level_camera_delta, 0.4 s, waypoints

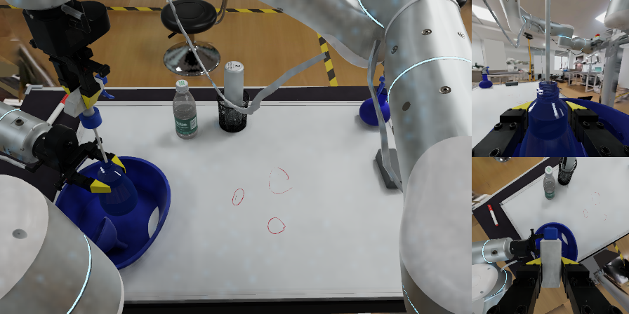R -254 459 517, -1 100 1, 86 1 -50, 26. L -251 674 511, 91 14 -38, -39 -1 -92, 53. Camera 813, 1 76 64, 100 -2 0

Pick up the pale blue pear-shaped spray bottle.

R500500500499500501474 L500489501500500499459
